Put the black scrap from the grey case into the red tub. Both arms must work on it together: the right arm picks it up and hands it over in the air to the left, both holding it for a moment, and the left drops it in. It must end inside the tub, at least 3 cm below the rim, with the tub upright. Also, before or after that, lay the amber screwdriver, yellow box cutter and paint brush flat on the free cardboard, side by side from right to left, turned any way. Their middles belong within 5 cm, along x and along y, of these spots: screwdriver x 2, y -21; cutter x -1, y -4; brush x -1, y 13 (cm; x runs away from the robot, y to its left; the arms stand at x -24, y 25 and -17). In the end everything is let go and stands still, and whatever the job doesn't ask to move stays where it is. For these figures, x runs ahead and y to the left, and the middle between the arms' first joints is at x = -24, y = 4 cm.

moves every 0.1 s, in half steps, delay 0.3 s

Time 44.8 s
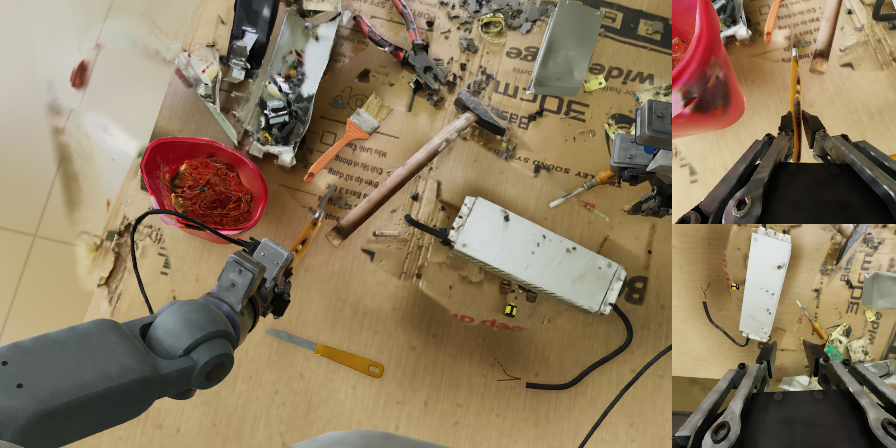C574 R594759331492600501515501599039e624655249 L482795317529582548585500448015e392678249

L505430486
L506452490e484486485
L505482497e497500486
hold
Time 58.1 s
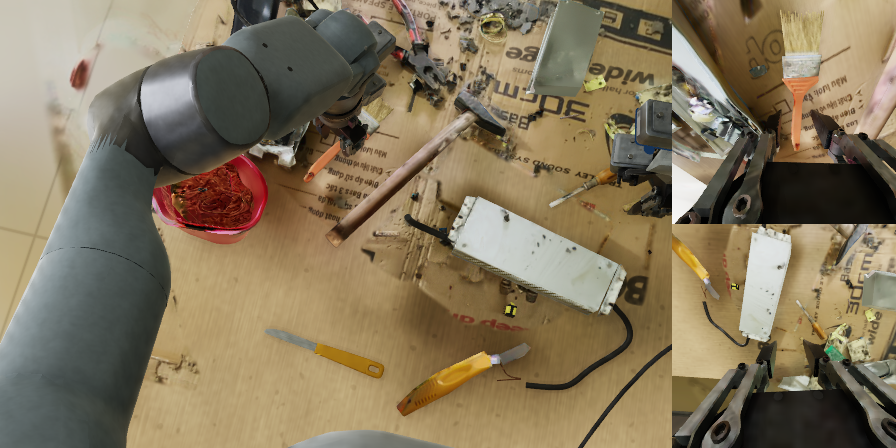C574 R594759331492600501515501599039e624655249 L500798363501600501573500432030e465654314

L502500500500500500482
L500500500500500500482
L498484500
L500470500
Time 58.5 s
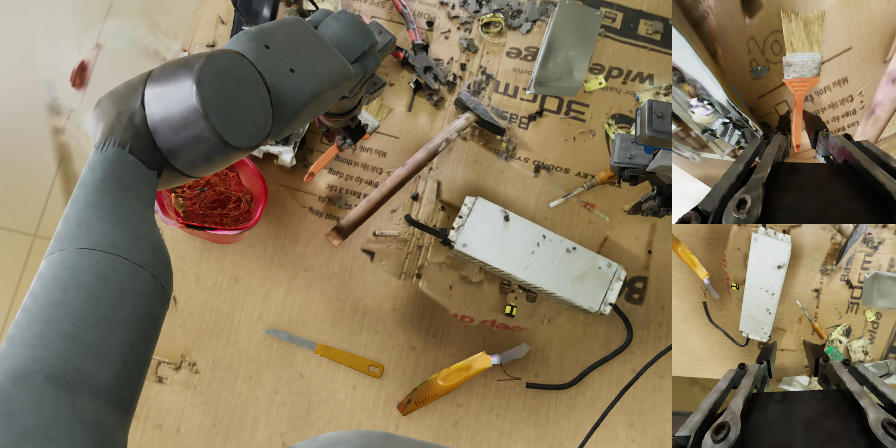C574 R594759331492600501515501599039e624655249 L499798363500600501573501432019e465654314

L505452503
L507442502
L504438501
L506438499
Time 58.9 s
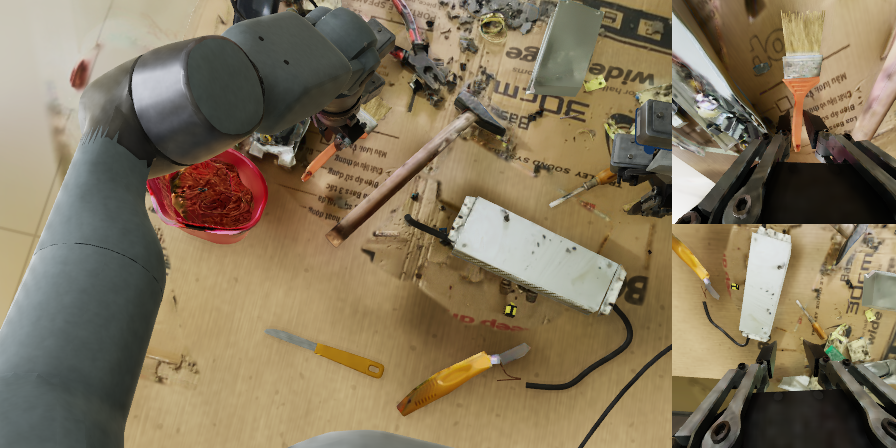C574 R594759331492600501515501599039e624655249 L499795363499600501573501432019e463650316

L507462496
L506486499
L503500497
L500498500
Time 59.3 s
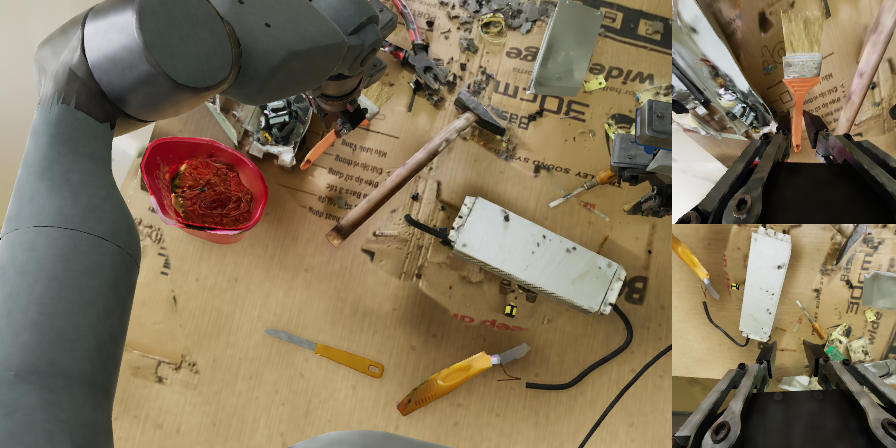C574 R594759331492600501515501599039e624655249 L499784364500600502573501432019e458640319

hold
L497488472500506500490
L495476446500512500490
L501478444498510499490
